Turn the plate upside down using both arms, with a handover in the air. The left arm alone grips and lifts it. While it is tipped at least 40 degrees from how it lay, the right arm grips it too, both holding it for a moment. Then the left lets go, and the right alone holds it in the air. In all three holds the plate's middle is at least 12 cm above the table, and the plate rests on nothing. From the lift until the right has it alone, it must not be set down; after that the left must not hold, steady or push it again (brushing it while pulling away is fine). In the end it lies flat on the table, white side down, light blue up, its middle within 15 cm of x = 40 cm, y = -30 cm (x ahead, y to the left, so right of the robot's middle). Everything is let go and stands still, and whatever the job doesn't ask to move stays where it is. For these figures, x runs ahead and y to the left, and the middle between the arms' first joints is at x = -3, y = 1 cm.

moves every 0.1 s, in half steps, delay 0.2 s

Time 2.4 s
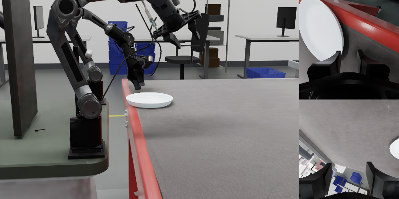C514 R533531557555569548416544533063 L490587642529584455466553578034

R478468513506492497500 L481478463481506508500
R478470511506494497500 L480480467483506508500
R478470511506494497500 L481484475487506506500
R478470511506494497500 L484490482491504505500
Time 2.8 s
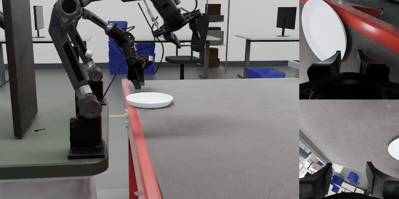C514 R533531559553569549415544530063 L490586640528583452465556575034

R481472510506496497500 L489494489496504503500
R485476506504496497500 L495496495
R490484503 L496498497
R496492501
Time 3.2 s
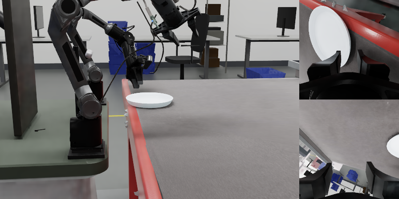C514 R531528560553568551415544530063 L488585637526581448466558574034

hold
hold
hold
hold
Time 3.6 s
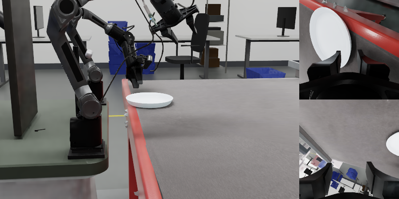C514 R530527560553567552415544529063 L488584637525581447466559573034

L503516494
L506526489
L508532487
L508534489
L508530489
L505528491
L503526490
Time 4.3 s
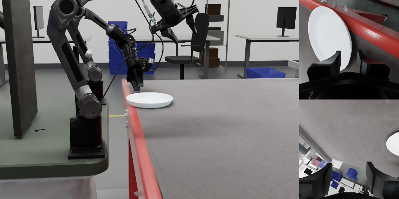C514 R530527560553567552415544529063 L489587635525581447466559573034

L501522494
L501522494502500500493
L501522494502500500493
L501522494
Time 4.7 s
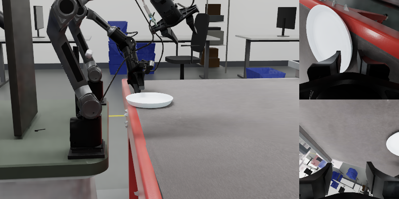C514 R530527560553567552415544529063 L490590633526581447465559573032

L500518498502502500493
L498516500502502500493
L496512501
L496512501
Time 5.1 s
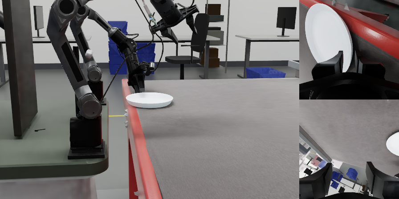C514 R530527560553567552415544529063 L490591632526580446465560572023

L496512501
L496512501
L496508501
L498504502
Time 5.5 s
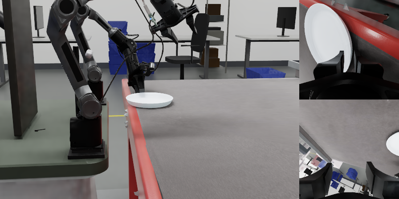C514 R530527560553567552415544529063 L490592632526580446465560573021

L498502500502500500480
L498502500502500500480
L498502500502500500492
hold
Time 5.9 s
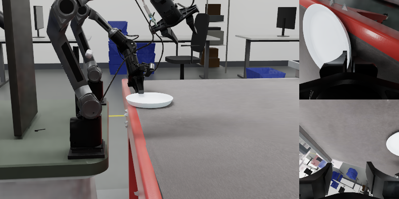C514 R530527560553567552415544529063 L490593632526581447466559573007

hold
hold
hold
hold
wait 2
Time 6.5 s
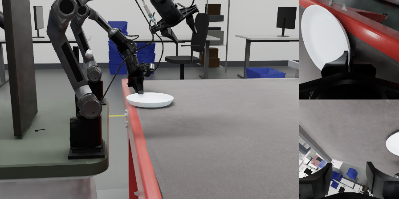C514 R530527560553567552415544529063 L490593632526581447466559574005

L504490499501504494496
L510480497504506486496
L519460492507512475496
L530442486511516463496
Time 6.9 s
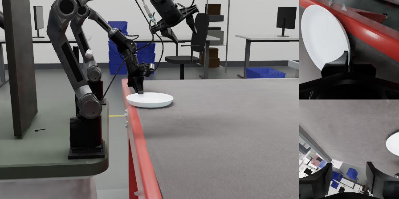C514 R530527560553567552415544529063 L490593632526581448467558574005

L545422482517520450496
L557406479520522440496
L566398476523524434496
L574396475525522431496
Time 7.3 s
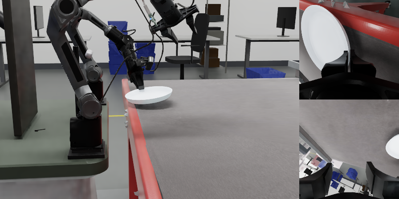C514 R530527560553567552415544529063 L492586630533580449486557581005

L582396474525520429496
L588394475526518425496
L596392472525516421496
L603388471523514418496
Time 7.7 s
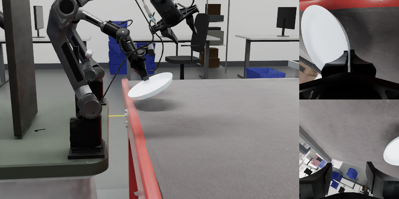C514 R530527560553567552415544529063 L498575625547574453516546588005

L609386468521510414496
L616386465522510412496
L618384459520510410496
L619378455516512407496
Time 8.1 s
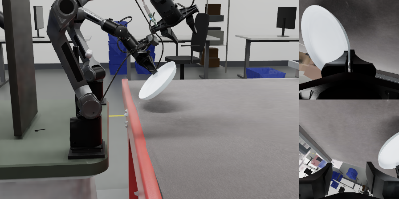C514 R530527560553567552415544529063 L509567619563563455540524589005

L622374449513516403496
L620370443509520400496
L607370437502524405496
L595368438496526411496
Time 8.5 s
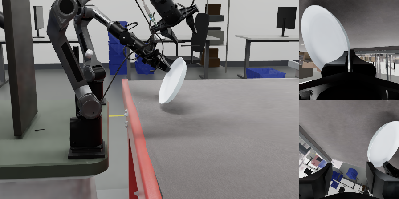C514 R530527560553567552415544529063 L524563614576548457551496586005

L576372445488526422496
L559374449485526429496
L538378459482522439496
L525380465481518447496
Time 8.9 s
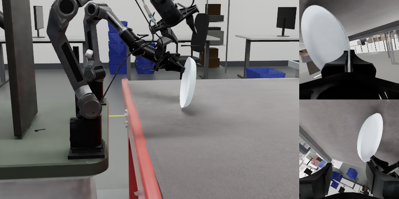C514 R530527560553567552415544529063 L538561606581530449558475577005

L514382474480514455496
L509382481479510459496
L506382487479508461496
L506382489479506463496
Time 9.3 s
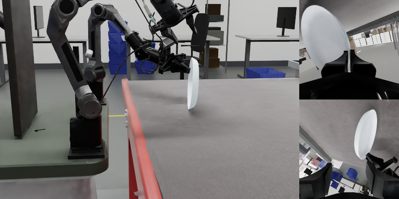C514 R530527560553567552415544529063 L542561603579524444561469573005

L506382489479506463496
L504384488479506463496
L502392488480506465496
L497414490484506472496
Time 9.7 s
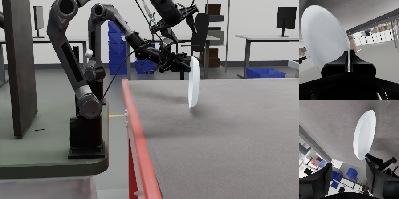C514 R530527560553567552415544529063 L543558603580521443561468573005

L497438494486504480496
L497462496492504487496
L498478498495502491496
L498490498
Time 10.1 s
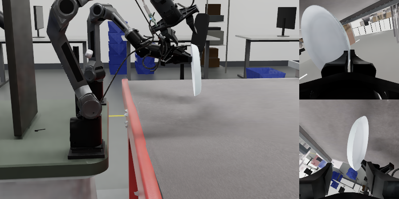C514 R530527560553567552415544529063 L544548601580508441558466574005

L500496498
hold
hold
hold
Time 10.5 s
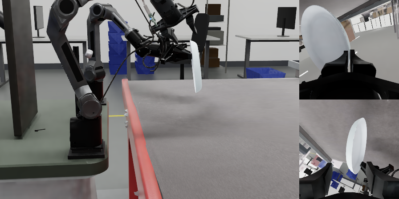C514 R530527560553567552415544529063 L543546601580505440558465574005

R522526517499500504500
R546552534501500506500
R560572550501500508500
R561580556501500510500
R548570551501500508500
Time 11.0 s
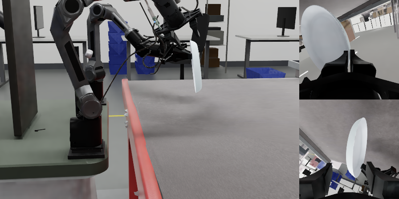C514 R535531563551568553414543529063 L543546601580505440558465574005

R535556541
R521532527502502500486
R510518515502502498486
R501508506500502498460
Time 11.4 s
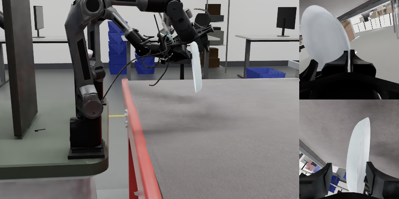C514 R543543571548571552412539528060 L544546601580505440558466574005

R498502502500502498460
R494500499500502500465
R497498496500502500484
R499496492500502498488 L496502497
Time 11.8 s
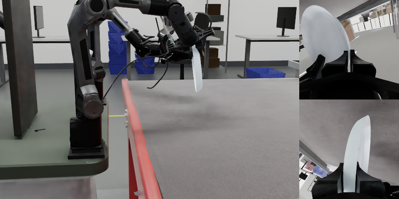C514 R544545574547570553412539527015 L544546601580504440557466574005

R499496492500502498488 L496502497
R499496494500502498488 L496502497
R499496494 L496502497
R501496494 L496502497
R501496496 L498502498
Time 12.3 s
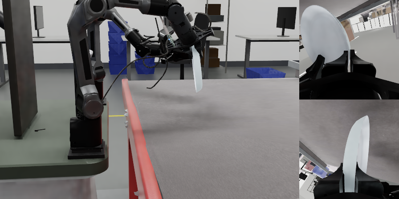C514 R543545574547570553412539527014 L544546601580505440557466574005

R501496496
R503496496
R503498496
R502496498
R502498498
R502498498
R502498498
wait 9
L498502502500500502519
L498502502500500502519
L491498509500498500530
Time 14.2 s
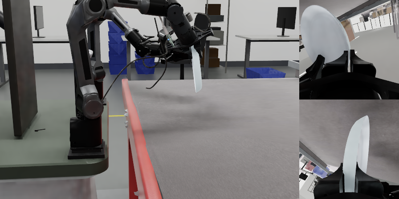C514 R543545573548570553412539528014 L544546601580505440558466574007

R491500509 L484498516502498498518
R496502497498500498490 L468494530504496499523
R502502482497504492490 L456492541504494499515
R516502456492510481490 L445480553504492497528
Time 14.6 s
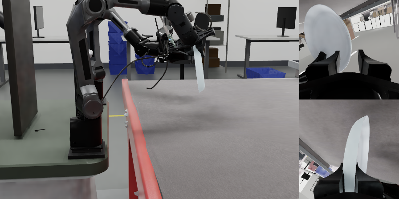C514 R545545572550570552413540530014 L541545602580504440558467574041

R527500433489516472490 L439476563506490497521
R541498404483522459490 L442464561509490495522
R547500387478524453490 L446456557507490493513
R552504378471524448490 L462460545507490495508
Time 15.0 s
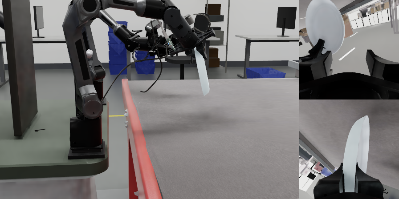C514 R547546564559567546419549533014 L531537609581499441555465576074

R555506376465524447490 L475468537506490497500
R554516380458520448490 L490490527506492501500
R552522384454516450490 L499502520506492503500
R545534401455508456490 L508514513505494505500
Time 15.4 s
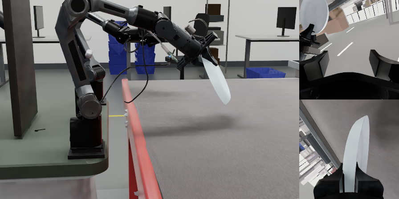C514 R555550545579555527439572533014 L523525615582492444549460577085

R541544419455502460490 L513522510507494509500
R534554444458496468490 L517526510507494509500
R527554463461492475490 L517528508507494509500
R519544480468488480490 L517526508505494509500
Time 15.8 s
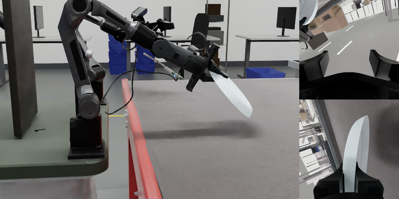C514 R561558527590542511457588518014 L521523616582491444548459577085

R515536490474488482490 L517524508505494509500
R510520499482488486490 L517522506505494507500
R509512505487490488490 L514518504503496504500
R507500507491492489490 L510510503
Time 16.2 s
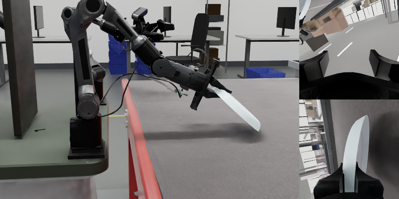C514 R562568522592538507462593502014 L521524616583493445548459577085

R507492509495494491490 L504504501
R507490509495494491490
R507490509497494494490
R507490509497494494490
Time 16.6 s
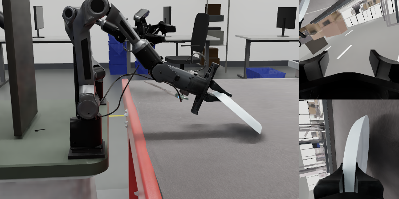C514 R563570521593536508464593499014 L523526617584495446547458578085

R507490509497494494490
R505492507499496494490
R503494504
R504496503
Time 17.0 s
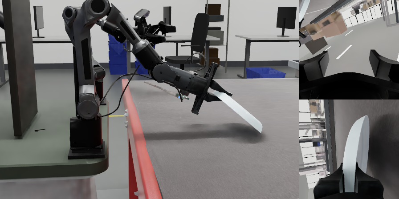C514 R563570522593535509465594497014 L523526617584495446547458578085

hold
hold
hold
hold
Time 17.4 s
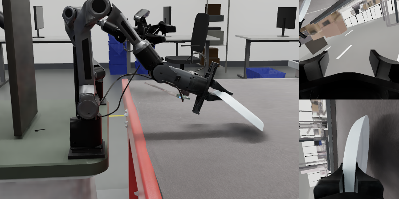C514 R564569522594533510467594497014 L523526617584495446547458578085

R500502500
R500508500
R498508500500500502514
R494508499499500504512
R482528498498500512526
R472548496497500520517
R460572495496500530524
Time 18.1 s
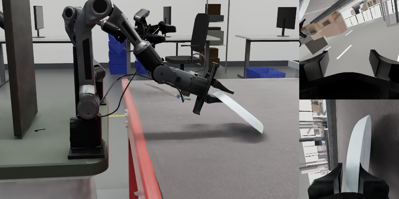C514 R564569523594533510467594497028 L523526617584495446547458578085

R454584494495500536516
R446586493495500540512
R441584492497502542505
R437574492497502542500
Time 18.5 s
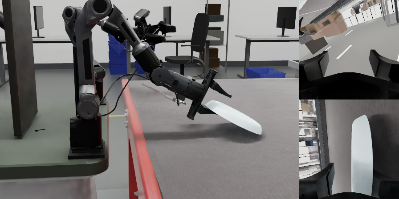C514 R559577522590543510457590495056 L523526617584495446547458578085

R437560492495500538500
R441542492497500526500
R442532492498500518500
R443526490498502512500
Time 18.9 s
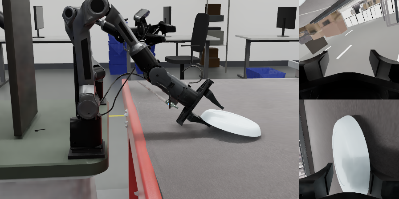C514 R552586522581558509442582494060 L523526617584495446547458578085

R445522491496502512500
R441516490497500510500
R437512490497500510500
R431490491500500502513
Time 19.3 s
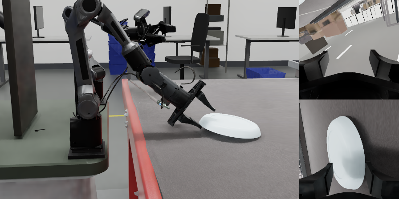C514 R545586521580559509441580494060 L523526617584495446547458578085

R429470489499502492513
R437456490500502482520
R447452489501502478514
R461466491502502482508
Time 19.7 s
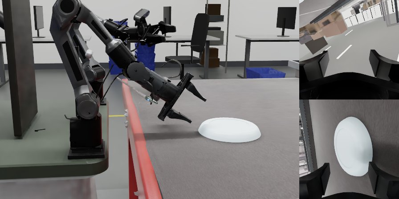C514 R537579520585552510448585494075 L523526617584495446547458578085

R473480492502502486500
R482504496
R488518496
R492526497499500510500
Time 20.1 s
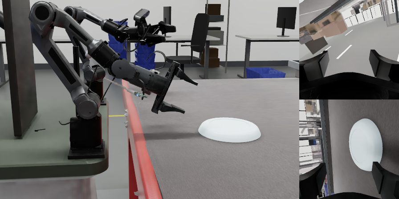C514 R532569520592538510462592496086 L523526617584495446547458578085

R493526495499502510500
R493528495499502510500
R492528497499502510500
R494526497499502510500
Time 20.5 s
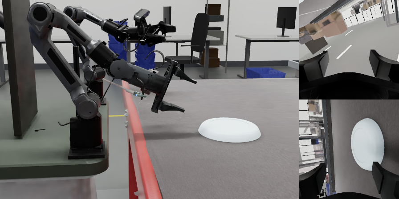C514 R532568519592537510464593496086 L523526617584495446547458578085

R496522497499500508500
R496518499499500508500
R498512502
R498506502
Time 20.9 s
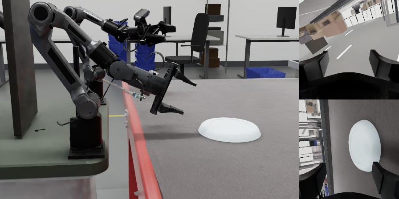C514 R531570519592539509461592496086 L523526617584495446547458578085

hold
hold
hold
hold
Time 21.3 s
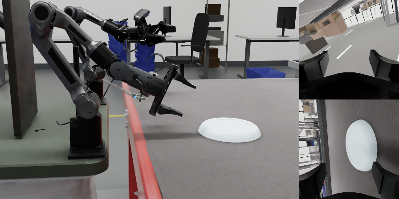C514 R531572519591541509459591496086 L523526617584495446547458578085

hold
hold
hold
hold
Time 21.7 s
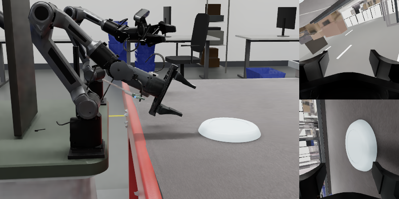C514 R531572519591541509459591496086 L523526617584495446547458578085

hold
hold
hold
hold
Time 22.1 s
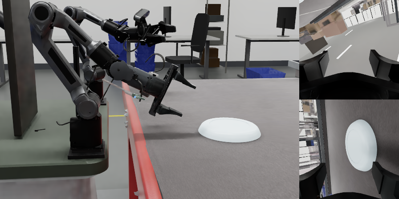C514 R531572519591541509459591496086 L523526617584495446547458578085

hold
hold
hold
hold
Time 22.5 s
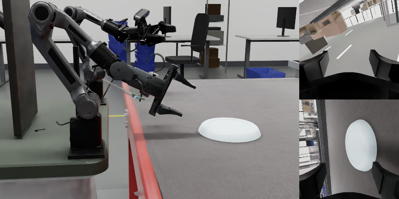C514 R531572519591541509459591496086 L523526617584495446547458578085

done
